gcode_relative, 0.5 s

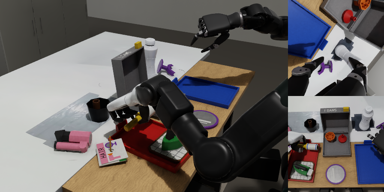R 444 -136 190, 57 18 -80, 60 58 56, 47, tips 22 61 204, 17 127 203, 3 68 134, -20 76 137, -43 84 138. L 490 216 51, -2 -38 -93, 99 -14 4, 18, tips 6 91 184, 9 133 180, 20 97 133, 42 104 129, 65 111 125. Camera 57 906 578, 45 -76 -48, -86 -51 1

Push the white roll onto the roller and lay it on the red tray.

T1 G91 G1 X44.1 Y-32.5 Z-31.5 A10.0 B8.0 C-14.5 S38.8
T1 M100 (index) -0.3 -3.1 0.0
T2 G91 G1 X7.9 Y10.0 Z-7.4 A4.0 B-0.3 C-0.3 S7.9
